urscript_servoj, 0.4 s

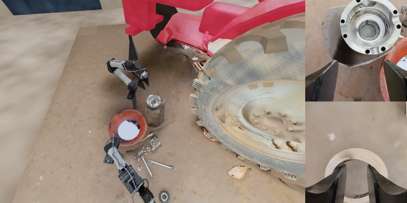R joints -38 160 68 36 1 0, 333 -583 42, 43 -35 -83, -62 -78 1, 27. L joints -23 31 45 -46 0 0, 189 241 517, 78 -34 -53, -39 -92 1, 60. Camera 375 -549 1354, -10 59 -80, 99 16 0
servoj([-0.6618, 2.7997, 1.1848, 0.6298, 0.0136, 0.0006]) # right
rq_move(176) # right
servoj([-0.4022, 0.5438, 0.7832, -0.8012, 0.0052, -0.0027]) # left
rq_move(80) # left

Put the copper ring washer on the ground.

servoj([-0.6708, 2.8911, 1.2015, 0.6854, 0.0046, -0.0033]) # right
rq_move(130) # right
rq_move(78) # left
